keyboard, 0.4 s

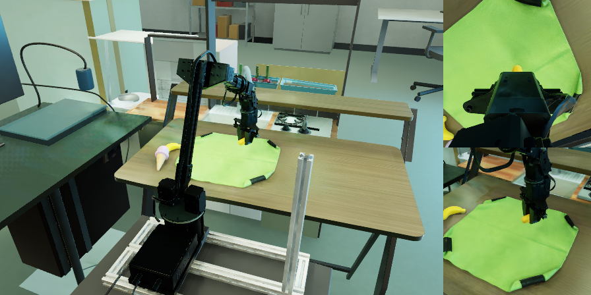R 71 470 894, 2 100 3, 66 1 -75, 18. Camera 528, 0 49 87, 100 0 0

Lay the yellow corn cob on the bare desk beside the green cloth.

> d46 f3 w2 x7
